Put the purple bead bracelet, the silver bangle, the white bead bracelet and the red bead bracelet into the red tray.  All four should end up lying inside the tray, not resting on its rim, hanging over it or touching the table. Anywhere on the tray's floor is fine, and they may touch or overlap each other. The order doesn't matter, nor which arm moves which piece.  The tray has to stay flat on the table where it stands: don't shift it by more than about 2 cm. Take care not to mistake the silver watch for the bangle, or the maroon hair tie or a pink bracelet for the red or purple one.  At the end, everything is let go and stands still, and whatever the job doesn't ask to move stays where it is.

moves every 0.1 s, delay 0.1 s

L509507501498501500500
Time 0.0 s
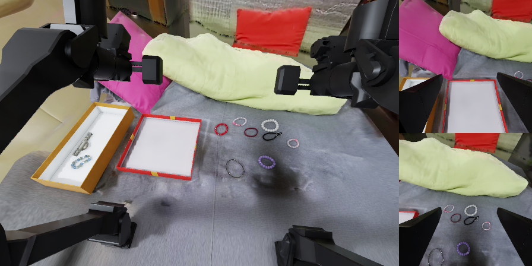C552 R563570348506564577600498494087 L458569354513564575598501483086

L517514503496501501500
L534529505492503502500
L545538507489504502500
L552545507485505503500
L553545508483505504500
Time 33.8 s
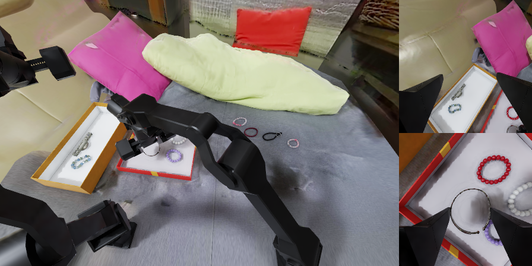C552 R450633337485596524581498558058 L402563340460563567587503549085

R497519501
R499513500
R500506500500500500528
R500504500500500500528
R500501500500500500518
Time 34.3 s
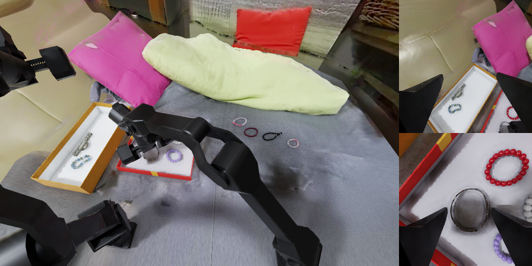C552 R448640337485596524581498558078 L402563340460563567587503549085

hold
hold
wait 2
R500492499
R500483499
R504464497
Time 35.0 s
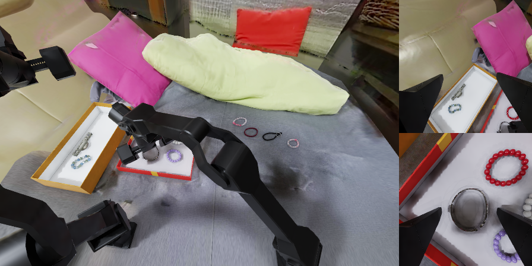C552 R448638337485596524581498558086 L402563340460563567587503549085

R507449495
R513447490
R518455486
R516472487
R512484491
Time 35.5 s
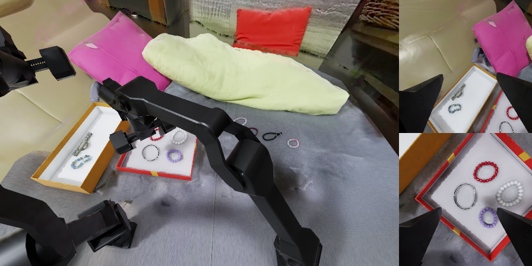C552 R453617334485596524581498558086 L402563340460563567587503549085

R506493495
R502498498
hold
hold
hold
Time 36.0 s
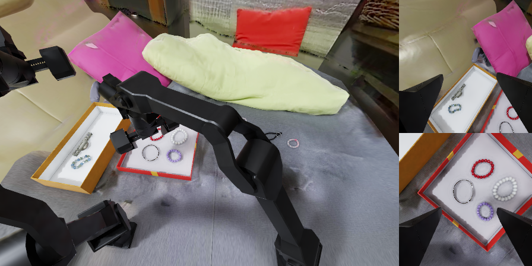C552 R455614332485596524581498558086 L402563340460563567587503549085

hold
hold
hold
hold
hold
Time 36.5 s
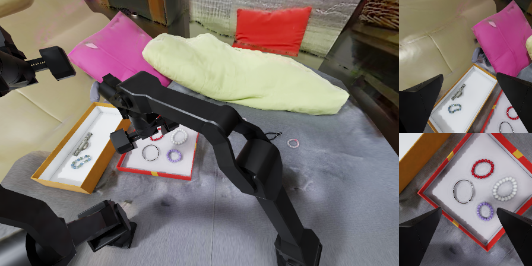C552 R455614332485596524581498558086 L402563340460563567587503549085

hold
hold
hold
hold
hold
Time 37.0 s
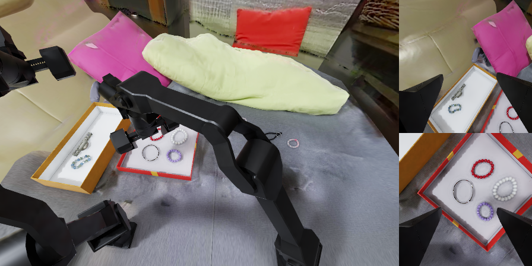C552 R455614332485596524581498558086 L402563340460563567587503549085

done
